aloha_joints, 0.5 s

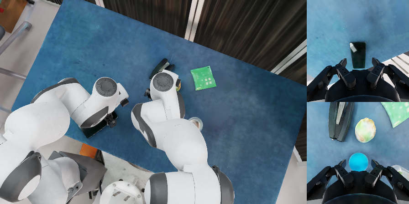R joints 16 30 17 -123 -17 150 -8, 467 64 35, -1 0 -100, 15 -99 0, 85. L joints -19 -7 15 -166 11 147 -36, 292 234 79, -19 9 -98, -39 -92 -1, 85. Camera 218 -64 1473, 16 11 -98, 53 -85 -1
[-0.324, -0.126, 0.262, -2.899, 0.193, 2.569, -0.632, 1.00, 0.277, 0.518, 0.297, -2.147, -0.293, 2.620, -0.143, 1.00]

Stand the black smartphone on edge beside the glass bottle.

[-0.324, -0.126, 0.262, -2.899, 0.193, 2.569, -0.632, 1.00, 0.144, 0.346, 0.417, -2.204, -0.095, 2.550, -0.328, 1.00]
